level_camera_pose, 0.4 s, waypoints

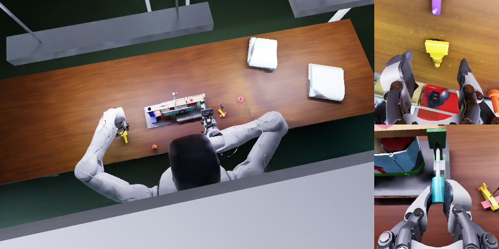R 112 1299 379, -20 51 84, 98 2 21, 15. L -426 1356 283, -12 98 -12, 92 16 35, 59. Camera 1425, 0 97 23, 100 1 0
R528825345480551584598502521015 L394839321488598488592516535059

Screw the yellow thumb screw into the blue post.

R527824348480550584598502522000 L394839321488598488592516535060
